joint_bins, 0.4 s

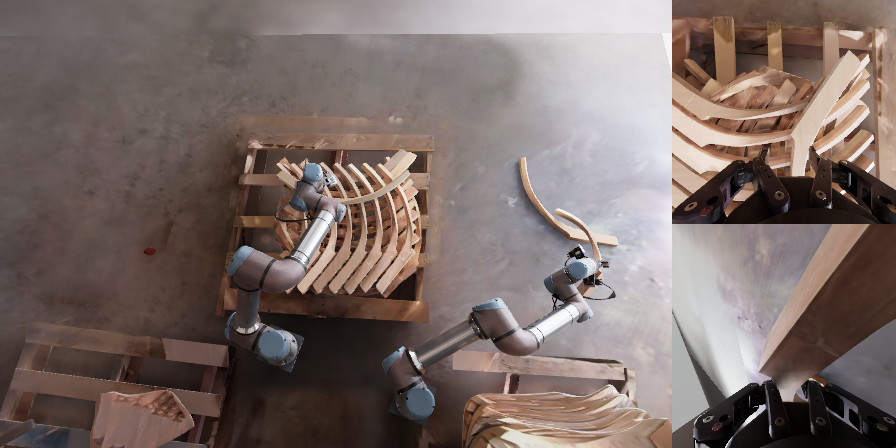R joints 49 -19 40 -153 -94 -61, 841 -893 253, 46 -49 -74, -16 77 -61, 38. L joints 85 -61 85 -114 -89 69, 672 385 325, -1 0 -100, 96 29 -1, 65. Camera -1 -15 2353, 28 13 -95, 35 -94 -3

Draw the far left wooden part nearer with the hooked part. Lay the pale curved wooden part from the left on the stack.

122 122 128 150 137 106 0 156 100 156 128 128 138 188
